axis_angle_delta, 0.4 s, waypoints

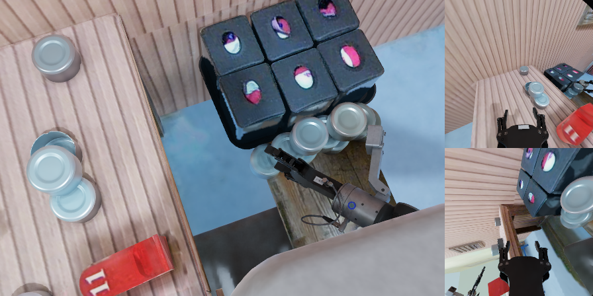R 272 -87 -9, 74 55 -39, -31 -23 -92, 70. L 262 435 185, 77 -28 -57, -36 -93 -3, 70. Camera 128 73 862, 22 -8 -97, -32 -95 0

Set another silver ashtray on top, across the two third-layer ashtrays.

right position: 3.6 10.6 10.5; rotation: 0.01 -0.04 1.00 25.4; gripper: 7.0
